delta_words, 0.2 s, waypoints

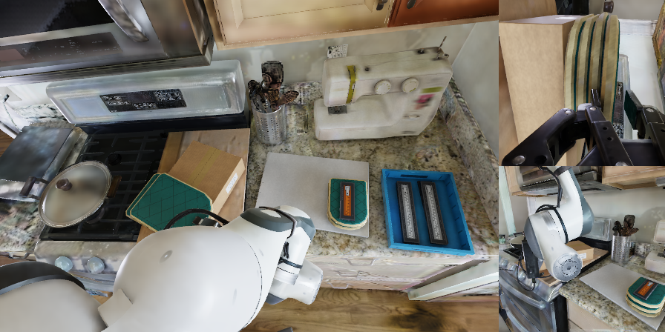R -240 671 259, -85 16 51, -13 -99 8, 30. Camera 847, -13 83 54, 99 15 0

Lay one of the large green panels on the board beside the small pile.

R left 2 up 30 tipnear 1 tipright 1 close 12
